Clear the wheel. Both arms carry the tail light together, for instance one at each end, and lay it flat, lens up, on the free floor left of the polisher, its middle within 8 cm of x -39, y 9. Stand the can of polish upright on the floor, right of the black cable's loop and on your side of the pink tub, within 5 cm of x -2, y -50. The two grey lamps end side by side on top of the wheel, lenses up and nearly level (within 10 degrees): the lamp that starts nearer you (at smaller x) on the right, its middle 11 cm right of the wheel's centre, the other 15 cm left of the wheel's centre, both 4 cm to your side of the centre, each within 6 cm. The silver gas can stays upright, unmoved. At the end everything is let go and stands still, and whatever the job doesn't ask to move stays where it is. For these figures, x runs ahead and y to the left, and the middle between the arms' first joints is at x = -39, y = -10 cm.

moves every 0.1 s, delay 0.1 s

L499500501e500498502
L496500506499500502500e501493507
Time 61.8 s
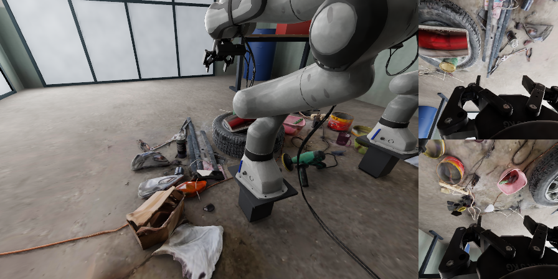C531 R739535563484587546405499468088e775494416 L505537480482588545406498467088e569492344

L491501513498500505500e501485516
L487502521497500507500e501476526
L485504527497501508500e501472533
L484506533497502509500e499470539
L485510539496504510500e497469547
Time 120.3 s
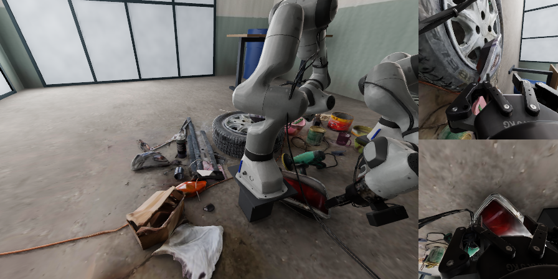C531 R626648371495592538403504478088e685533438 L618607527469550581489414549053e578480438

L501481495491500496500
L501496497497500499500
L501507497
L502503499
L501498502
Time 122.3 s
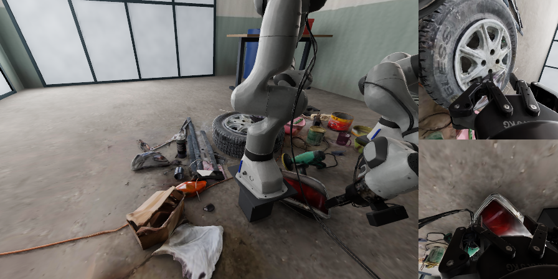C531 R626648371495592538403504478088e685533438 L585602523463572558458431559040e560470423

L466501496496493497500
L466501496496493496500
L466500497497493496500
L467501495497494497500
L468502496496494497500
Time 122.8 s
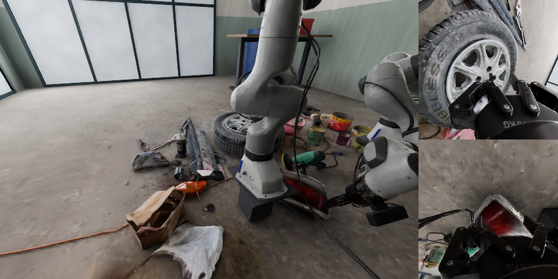C531 R626648371495592538403504478088e685533438 L566603521460577549446437556040e555468420

L467501497497493496500
L466501497497493496500
L467501495497494497500
L467501496497494497500
L467501496497493497500
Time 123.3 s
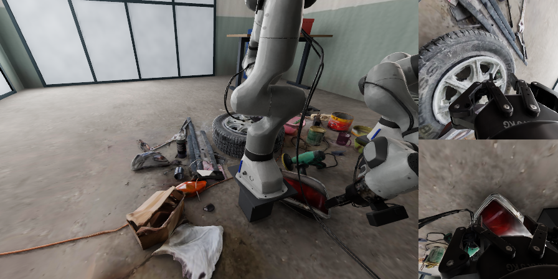C531 R626648371495592538403504478088e685533438 L548603519459582540436443552040e551468418

L467501496497493497500
L467501497497494497500
L467502497498494496500
L467502496498494496500
L468503496497494497500
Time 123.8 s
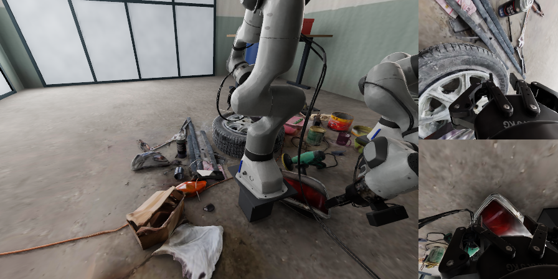C531 R626648371495592538403504478088e685533438 L530604518459586531427449545040e547467417

L468503497497494497500
L468503498498494497500
L467504498498495497500
L467504497498495497500
L467504498498494496500
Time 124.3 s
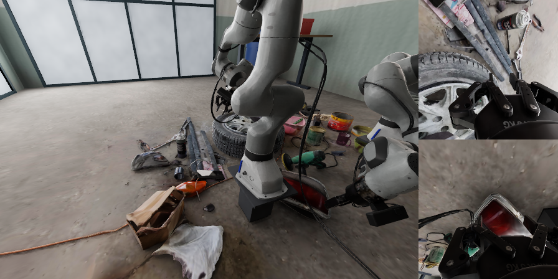C531 R626648371495592538403504478088e685533438 L512605516461589523420455539040e544468419

L467503497498494497500
L468504498498495497500
L468504498498495497500
L467505497498495497500
L467505497499495497500
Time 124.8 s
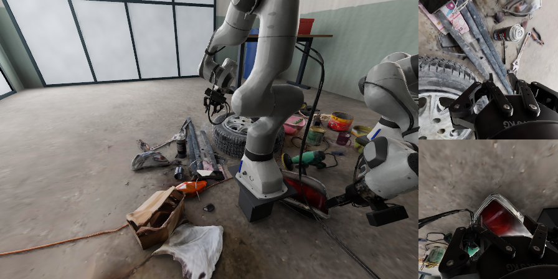C531 R626648371495592538403504478087e685533438 L495607514464592516414460531040e540469423

L468505498499495497500
L467506497499495497500
L467506497499495497500
L468506497500495497500
L467507497500495497500
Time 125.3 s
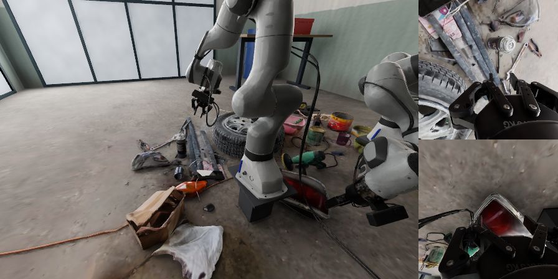C531 R626648371495592538403504478087e685533438 L477609511467594511409465523040e536472428

L467507497499495497500
L468508497499495497500
L469508498500495497500
L469509497500496498500
L468509497500496498500
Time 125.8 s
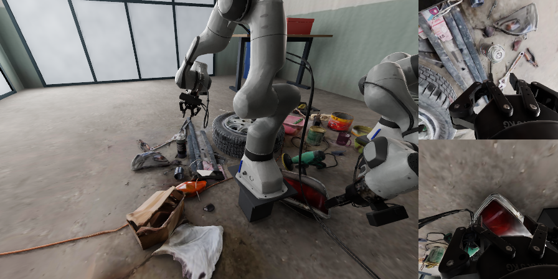C531 R626648371495592538403504478087e685533438 L459612509470595508406470514040e529476434

L469510497501496497500
L469511497501496497500
L469512496500496497500
L469512497500496498500
L470513497501496497500
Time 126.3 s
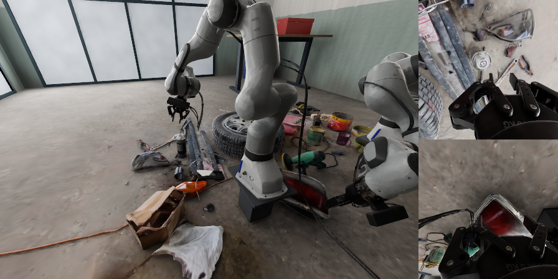C531 R626648371495592538403504478087e685533438 L442617506474596507404473507040e520481438

L469514496501496497500
L470515496501496497500
L471515498501496498500
L472516498501496498500
L471517497501496497500
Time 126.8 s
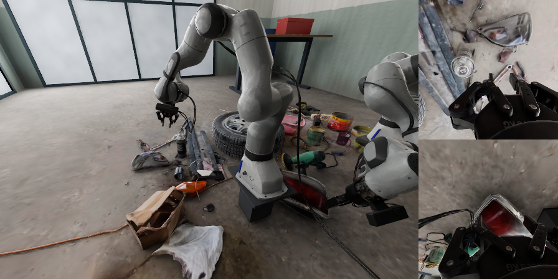C531 R626648371495592538403504478087e685533438 L426625503477597507403477498040e509489441

L472519497501496497500
L472519497501497498500
L474521497501497498500
L474521498502496498500
L474522497501496497500
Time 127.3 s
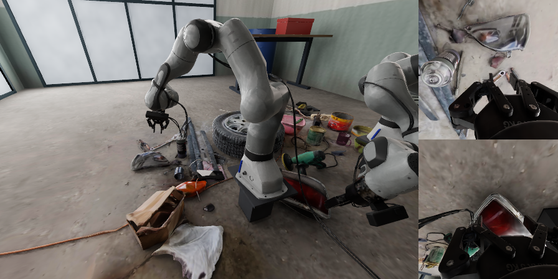C531 R626648371495592538403504478087e685533438 L411634500480598508402480491040e497500442

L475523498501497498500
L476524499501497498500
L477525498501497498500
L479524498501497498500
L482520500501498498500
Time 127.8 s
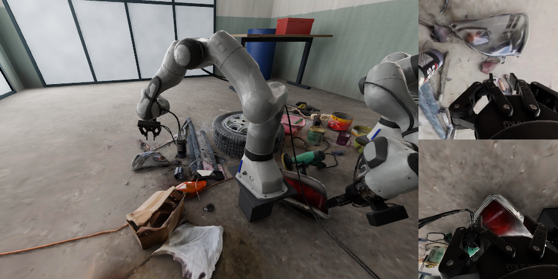C531 R626648371495592538403504478087e685533438 L398647498482598509403484484040e487513441

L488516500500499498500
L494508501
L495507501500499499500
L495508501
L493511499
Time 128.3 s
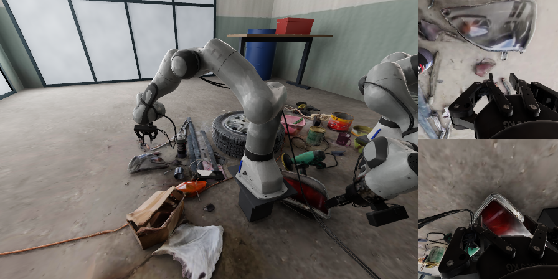C531 R626648371495592538403504478087e685533438 L393653497484598509403486482040e483521441

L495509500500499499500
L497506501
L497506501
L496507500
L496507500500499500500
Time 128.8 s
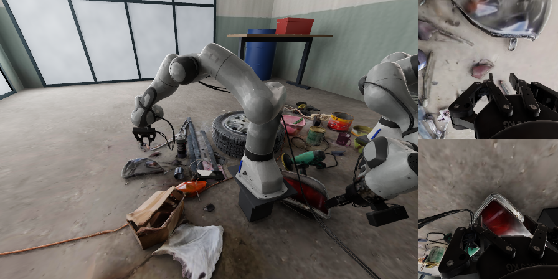C531 R626648371495592538403504478087e685533438 L390656497484598509403486480040e482526441

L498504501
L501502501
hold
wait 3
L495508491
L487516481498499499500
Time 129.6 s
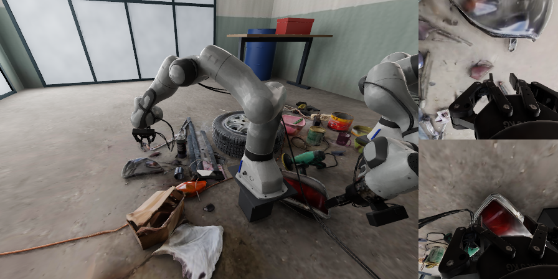C531 R626648371495592538403504478087e685533438 L389658496484598509403486480040e481528440

L482521475
L482519478498500500500
L486517481
L486518481498500499500
L488520486
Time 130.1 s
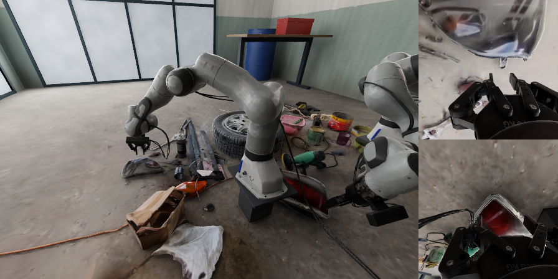C531 R626648371495592538403504478087e685533438 L382667484485599505403487479040e477537437

L490520493
L496512500
L497511500
L497510501
L498513501
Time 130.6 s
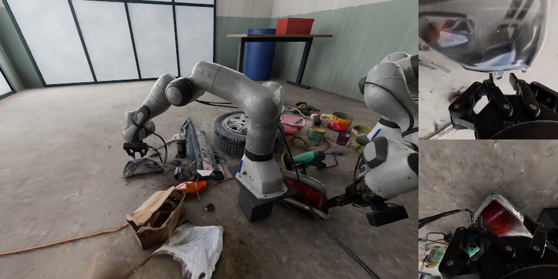C531 R626648371495592538403504478087e685533438 L379675481486599504403487479040e475546435

L498511501
L497506501
L498506501
L499506501
L499506500
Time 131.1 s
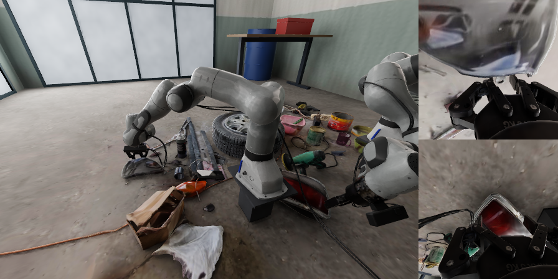C531 R626648371495592538403504478087e685533438 L378680482486599504403487479040e476552435

L498506500
L498507500
L499504501500500500460
L499501501500500500460
L500499500500500500463
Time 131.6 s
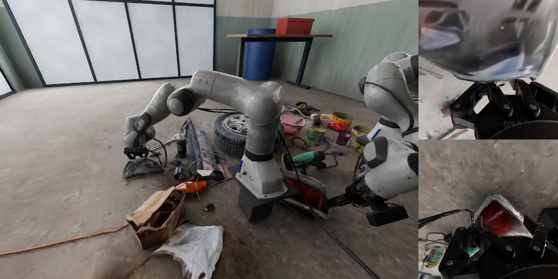C531 R626648371495592538403504478087e685533438 L378683482486599504403487479033e476556435

L500499500500500500472
L500500500500500500476
L500500500500500500476
L500500500500500500476
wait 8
L500496500
L500491499
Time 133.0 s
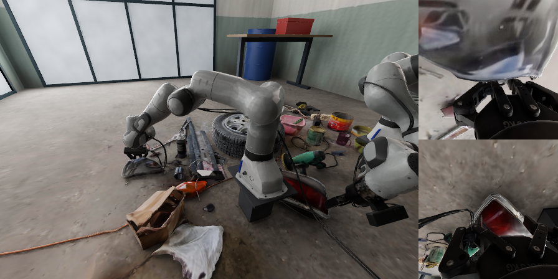C531 R626648371495592538403504478087e685533438 L377682482486599504403487479025e476555435

L501481498
L501475497
L503469492
L504467489
L507465482
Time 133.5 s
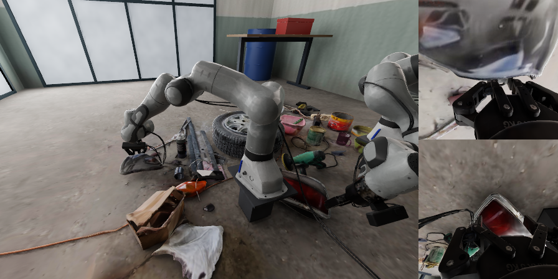C531 R626648371495592538403504478087e685533438 L378671480486599504403487479025e475543433

L508465478
L509470474
L509475473
L506466485
L503454497
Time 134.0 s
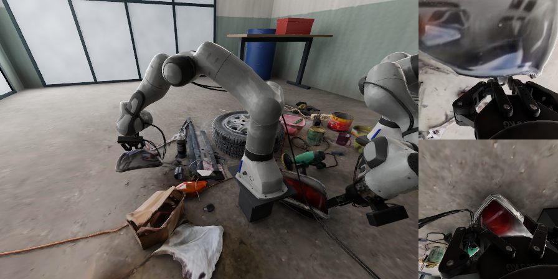C531 R626648371495592538403504478087e685533438 L382655468486599504403487479025e476523427

L501467502
L502491499
L499509498
L497503500
L497496500
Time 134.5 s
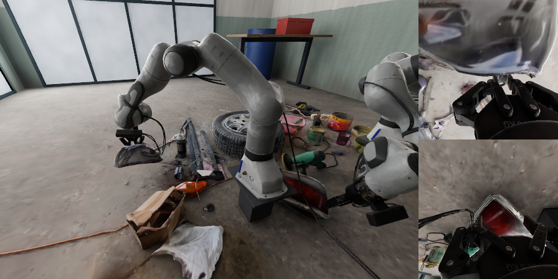C531 R626648371495592538403504478087e685533438 L382646468486599505403487479025e479515425

hold
L501502500
hold
hold
hold
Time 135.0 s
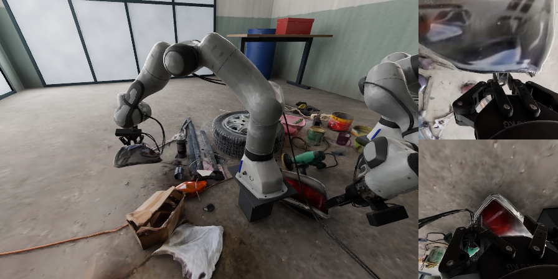C531 R626648371495592538403504478087e685533438 L382645468486599504403487479025e479515425

hold
hold
hold
hold
hold
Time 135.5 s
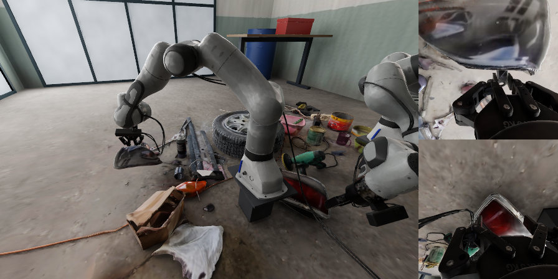C531 R626648371495592538403504478087e685533438 L382645468486599504403487479025e479515425

hold
hold
hold
hold
hold
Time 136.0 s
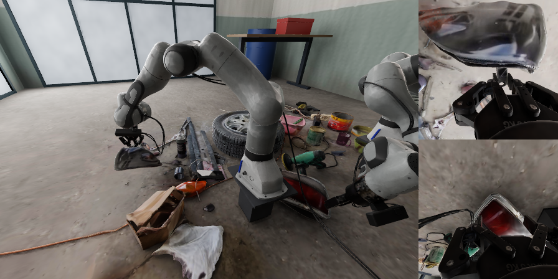C531 R626648371495592538403504478087e685533438 L382645468486599504403487479025e479515425

hold
hold
hold
hold
hold
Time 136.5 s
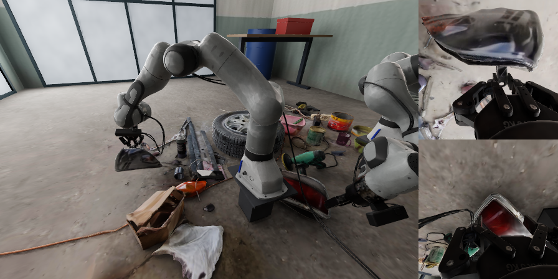C531 R626648371495592538403504478087e685533438 L382645468486599504403487479025e479515425

hold
hold
hold
hold
hold
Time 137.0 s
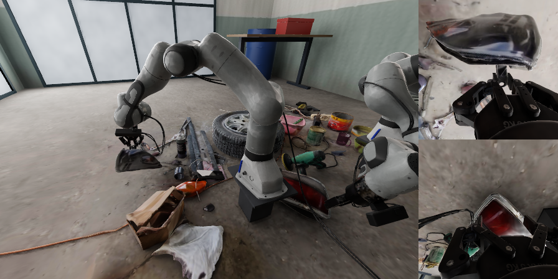C531 R626648371495592538403504478087e685533438 L382645468486599504403487479025e479514425

hold
hold
L509480505498506504490
L519460510495512507490
L531448513494513508490
L533453512494512506490
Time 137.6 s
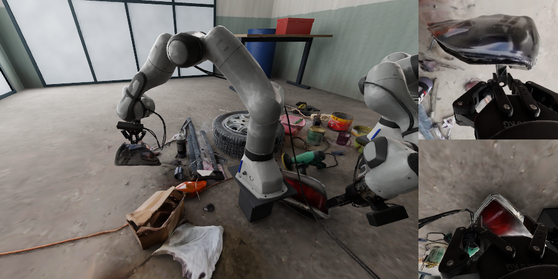C531 R626648371495592538403504478087e685533438 L386634472479598502402480491025e485506426

L533463512495512505490
L535465512496512504490
L537466513496511503490
L537469512497509501490
L533476511497508500490
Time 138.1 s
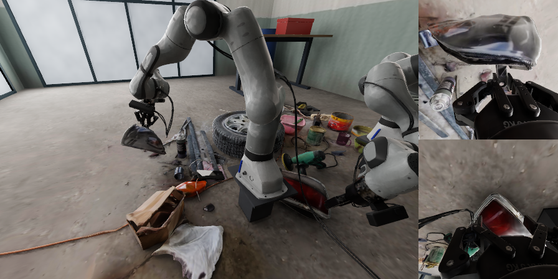C531 R626648371495592538403504478087e685533438 L404614480472596500405473514025e501487426

L531479511497508500490
L530483509497507500490
L530484510498506500490
L529486509498506500490
L529487509498506499490
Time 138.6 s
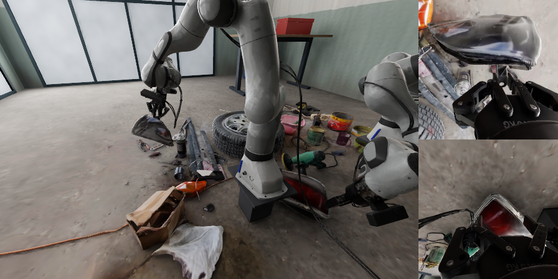C531 R626648371495592538403504478087e685533438 L420604486473596500408474527025e513478424

L531488510498505499490
L531488510498505499490
L532490510498506499490
L532491510498506499490
L532492510498505499490
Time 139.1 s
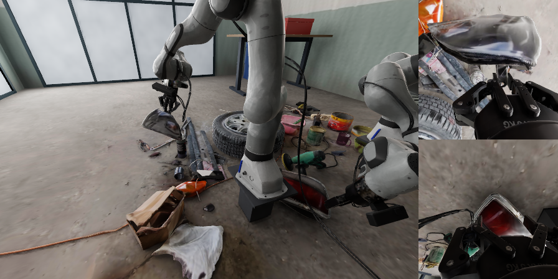C531 R626648371495592538403504478087e685533438 L436598492474597499411476538025e522473422

L532492509498505499490
L532494509499505499490
L532495509499505499490
L533497510499505499490
L533496510498505499490
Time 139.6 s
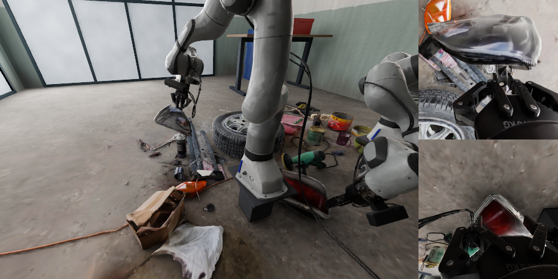C531 R626648371495592538403504478087e685533438 L453595498476597499414479547025e531470420

L533498510498505499490
L532499510499505499490
L532500510499504499490
L532500509499504499490
L532501510499505500490
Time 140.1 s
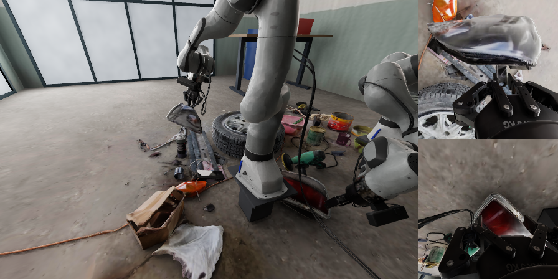C531 R626648371495592538403504478087e685533438 L470594504478597499418482555025e536469419

L532502511499505500490
L531503511499505499490
L531503511499505499490
L531504511499504499490
L531505511499504499490
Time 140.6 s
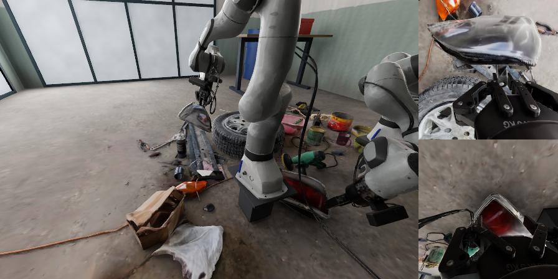C531 R626648371495592538403504478087e685533438 L487596511479598500423484562025e540469420

L530506512499505499490
L530507513499505499490
L530508514499504499490
L529508515499504499490
L527509514499505500490
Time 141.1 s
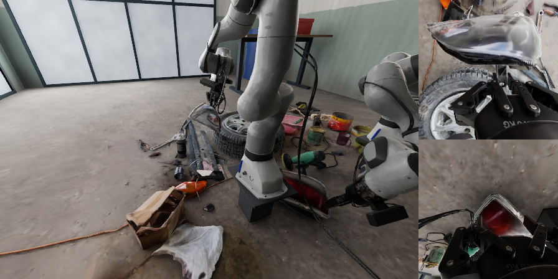C531 R626648371495592538403504478087e685533438 L504599518482598501429486569025e541469423

L527509515499505500490
L528510516499505499490
L527510517499505499490
L526511517499505499490
L526511518499505499490
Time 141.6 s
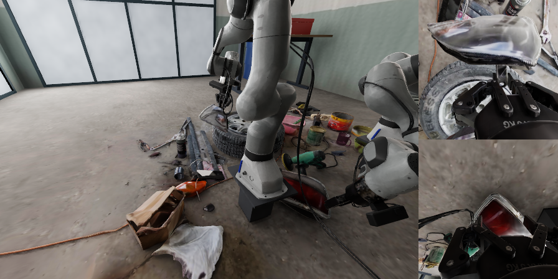C531 R626648371495592538403504478087e685533438 L518605526484599501435488575025e539472430

L522512518
L517513518
L515514518
L516514517
L515514517
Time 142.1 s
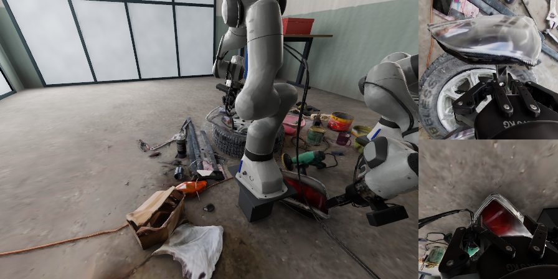C531 R626648371495592538403504478087e685533438 L530611535485599501438490577025e536477439

L514514516
L513514515
L513515514
L512516514
L512517514
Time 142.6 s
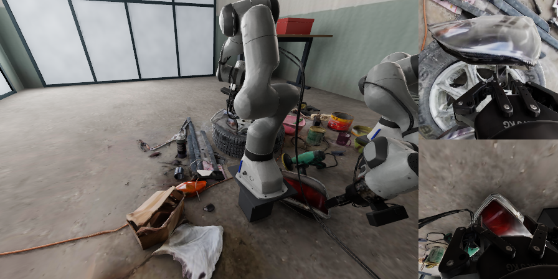C531 R626648371495592538403504478087e685533438 L537619543485599501438490577025e535483449

L511518513
L511518513
L510519512
L511519513
L507512509
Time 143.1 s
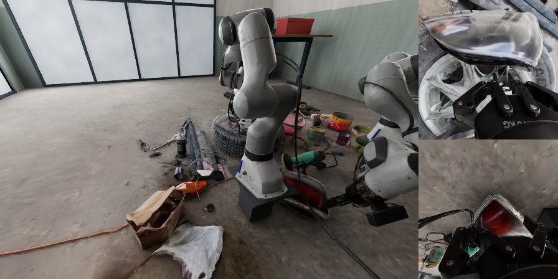C531 R626648371495592538403504478087e685533438 L543629548484599500438490578025e535491458

L506510508
L506510508
L507513508
L505508506
L503505505
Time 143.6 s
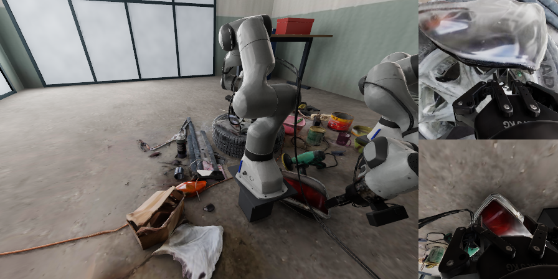C531 R626648371495592538403504478087e685533438 L546635551484599500438490578025e535495462

L503505504
L504507505
L504507505
L504507505
L504508504
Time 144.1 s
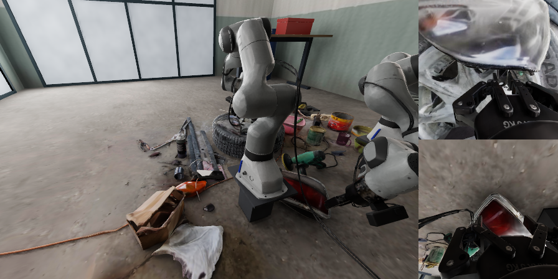C531 R626648371495592538403504478087e685533438 L546637552484599500438490577025e535497464

L503506503
L503503502
L502501501
hold
hold
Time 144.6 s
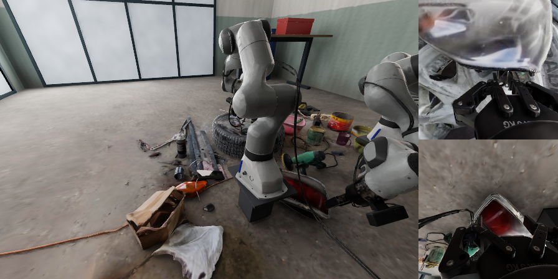C531 R626648371495592538403504478087e685533438 L547639553484599501438490578025e536499465

hold
hold
L500500500500500500514
L500500500500500500514
L501497500500500500514
L500494500500500500507
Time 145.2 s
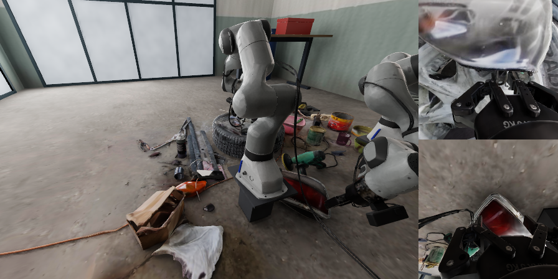C531 R626648371495592538403504478087e685533438 L548639553485599501438489577035e536498465

L500486499
L501480498
L503473496
L503469496
L502463496499500500540
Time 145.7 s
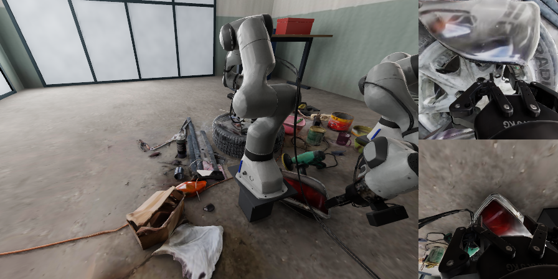C531 R626648371495592538403504478087e685533438 L549629554484599502437489577038e536494461

L502459497499500500540
L502456497499501500540
L501455496499501500539
L500474496499500499530
L499494496499500499521
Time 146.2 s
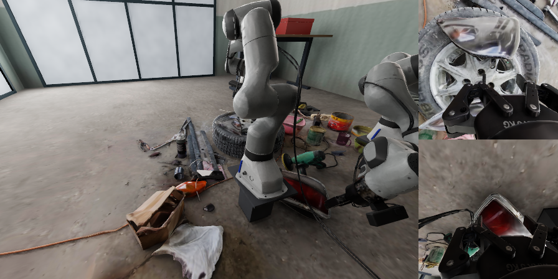C531 R626648371495592538403504478087e685533438 L550608554484599502438488577071e538485452

L500507498499500499513
L499502500
L499498500
L499499498
hold
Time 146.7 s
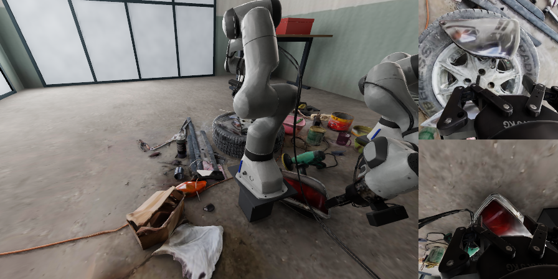C531 R626648371495592538403504478087e685533438 L550608553485599501437489577088e538484451

hold
hold
hold
hold
hold
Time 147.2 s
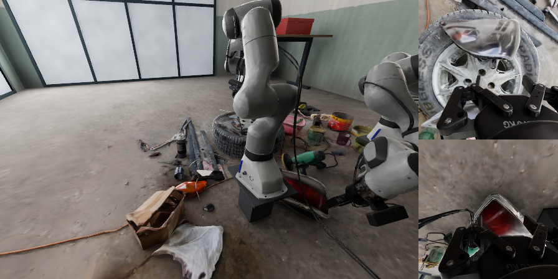C531 R626648371495592538403504478087e685533438 L550608553485599501437489577088e538484451

hold
hold
hold
hold
hold
